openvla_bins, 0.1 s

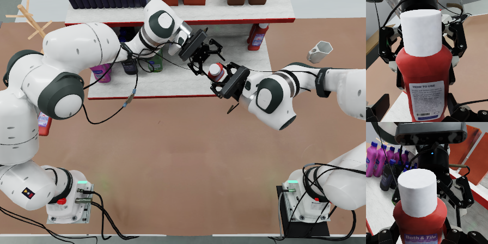R 130 -204 884, -56 -61 56, 62 -76 -20, 65. L 141 -221 911, 74 58 34, -67 70 24, 88. Camera 1044, 0 -36 -93

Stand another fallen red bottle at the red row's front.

137 125 132 122 141 129 73 120 124 125 127 129 126 255
